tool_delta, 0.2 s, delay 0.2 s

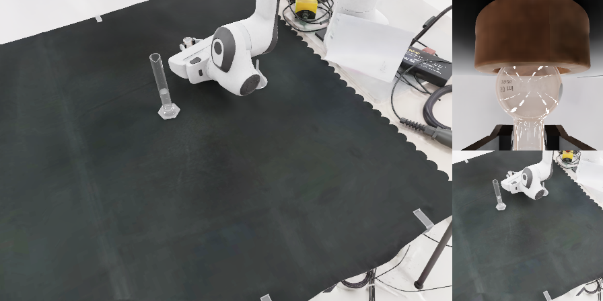R -141 666 895, -63 10 77, -77 0 -63, 24. Camera 748, -3 80 59, 100 4 0

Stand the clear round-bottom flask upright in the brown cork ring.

R503501500500500501496
